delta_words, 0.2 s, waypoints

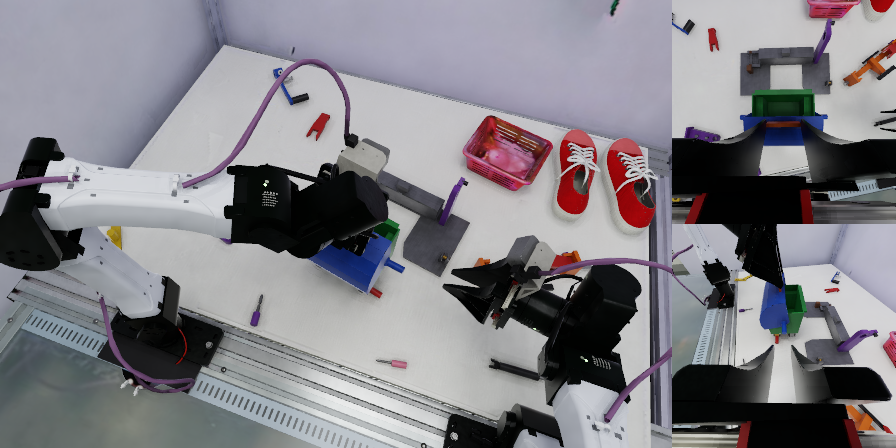R 187 628 292, -82 9 56, 56 -2 83, 26. L 30 605 388, 42 58 69, 85 2 -53, 54. Camera 800, 1 85 53, 100 -1 0

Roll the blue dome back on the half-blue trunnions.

R right 0 close 1 L left 5 up 3 near 13 tipnear 3 close 41
